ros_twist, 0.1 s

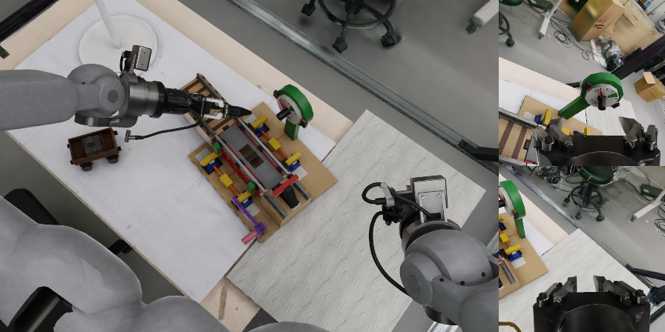R 469 -5 246, 55 29 -78, 67 -71 21, 24. L 431 347 188, 67 -54 -51, -9 -74 66, 83. Camera 91 35 1016, 29 24 -93, 64 -77 0

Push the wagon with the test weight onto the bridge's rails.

right_twist: {linear: {x: 0.000, y: 0.000, z: 0.000}, angular: {x: 0.00, y: 0.00, z: 0.00}}
right_gripper: {position: 0.025}
left_twist: {linear: {x: -0.327, y: 0.386, z: -0.234}, angular: {x: 1.42, y: 0.51, z: -0.54}}
left_gripper: {position: 0.083}
